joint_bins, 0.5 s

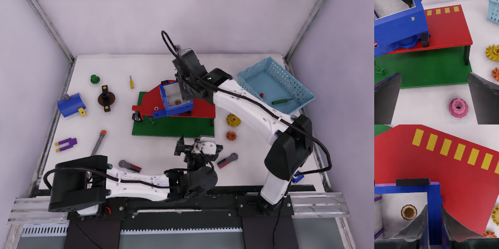R joints 41 105 97 -40 17 18, 381 -26 203, 67 20 -72, 29 -96 0, 12. L joints -84 103 53 36 -79 -6, 204 -52 178, 100 -7 -3, -8 -99 -12, 85. Camera -89 -10 837, 47 -2 -88, -2 -100 1

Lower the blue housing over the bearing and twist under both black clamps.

137 136 142 102 161 174 0 128 128 128 128 128 128 255
